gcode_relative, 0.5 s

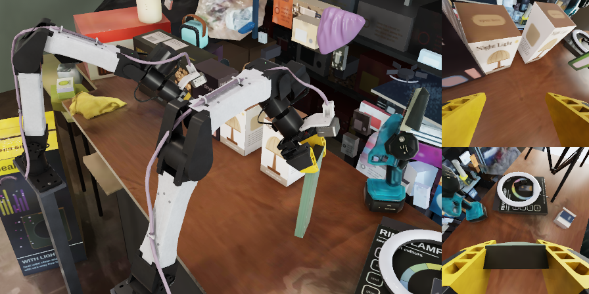R 429 -370 254, 29 -62 -73, -90 -44 2, 59. L 417 60 179, 59 -46 -66, -39 -88 27, 91. Camera -256 -856 884, 52 62 -59, 77 -64 0

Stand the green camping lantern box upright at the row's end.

T1 G91 G1 X2.2 Y56.6 Z9.8 A2.4 B1.3 C14.0 S18.5
T2 G91 G1 X0.0 Y0.0 Z0.0 A0.0 B0.0 C0.0 S91.5
